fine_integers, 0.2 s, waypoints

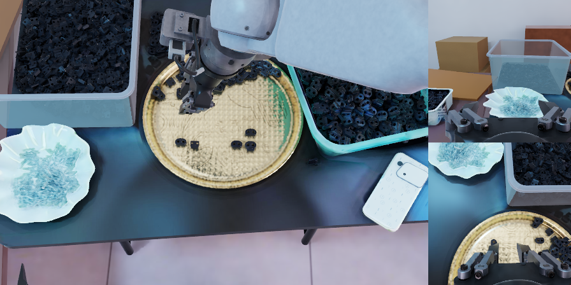R 602 -146 125, 20 28 -94, 94 -34 10, 28. L 416 194 144, 95 -18 -25, -18 -98 2, 90. Camera 165 -58 915, 40 -13 -90, -31 -95 0
60215,-14594,12455,-24252,-17395,-5080,2753,41638,19441,14418,23823,-2036,18325,8980

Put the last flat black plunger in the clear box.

58487,-16467,7622,-24052,-16998,-3819,2828,41638,19441,14419,23823,-2036,18326,8980
